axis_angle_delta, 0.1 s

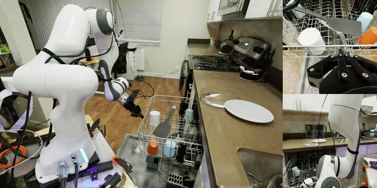R 456 154 -194, 46 -59 -66, -79 -62 0, 0. Camera -24 -490 410, 52 72 -46, 81 -59 0

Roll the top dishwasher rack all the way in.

position: 3.8 -4.3 0.0; rotation: -0.65 -0.59 0.48 1.5; gripper: 0.0
